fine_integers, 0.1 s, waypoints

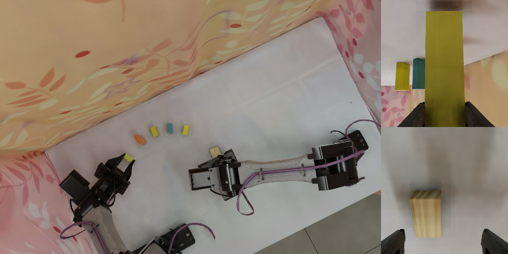R 151 41 58, 16 2 -99, 3 100 3, 60. L 290 273 92, 36 -67 -65, 89 46 3, 28. Camera 221 89 1227, 6 -3 -100, -47 -88 0
15056,4082,5788,531,29828,405,5993,28957,27325,9180,12343,19842,-5289,2770

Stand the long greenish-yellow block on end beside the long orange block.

15112,2917,5788,684,28598,-98,5996,29933,27028,9780,11213,19323,-5748,1520
